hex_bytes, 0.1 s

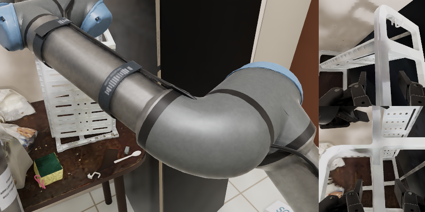R -283 307 791, -25 76 60, 95 6 31, 48. L -338 308 944, 32 68 66, 77 -59 24, 48. Camera 698, 0 58 81, 100 0 0

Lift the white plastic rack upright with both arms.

8027FF81A80080080074F7FC7FA81980080080074E
